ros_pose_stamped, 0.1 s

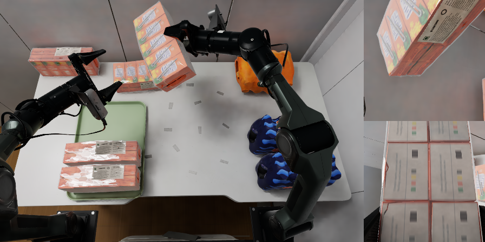R 493 0 337, 42 85 -33, 20 -44 -88, 69. L 406 180 307, 67 -73 -8, -39 -26 -89, 100. Camera 2 -2 862, 40 -3 -92, -1 -100 2
right_pose: {position: {x: 0.4933, y: 0.0001, z: 0.3366}, orientation: {x: -0.814, y: 0.033, z: -0.236, w: 0.530}}
right_gripper: {position: 0.0687}
left_pose: {position: {x: 0.4058, y: 0.1801, z: 0.3066}, orientation: {x: -0.421, y: 0.602, z: -0.673, w: 0.089}}
left_gripper: {position: 0.0998}

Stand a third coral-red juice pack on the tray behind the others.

right_pose: {position: {x: 0.4867, y: 0.0090, z: 0.3139}, orientation: {x: -0.783, y: 0.116, z: -0.119, w: 0.599}}
right_gripper: {position: 0.0292}
left_pose: {position: {x: 0.4083, y: 0.1795, z: 0.3139}, orientation: {x: -0.329, y: 0.652, z: -0.674, w: 0.107}}
